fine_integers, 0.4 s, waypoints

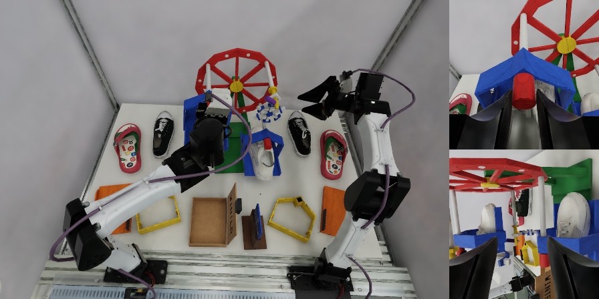R 502 -240 323, 63 69 -37, -1 -46 -89, 60. L 378 80 395, 100 8 1, 8 -99 -14, 26. Camera -127 33 931, 57 0 -82, 3 -100 3
50230,-23961,32255,-19655,4298,-6840,5950,37790,7984,39534,-20994,647,-21151,2592

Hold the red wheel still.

53893,-19345,33842,-18437,4286,-6147,6034,38324,4421,42052,-19468,3557,-19448,0
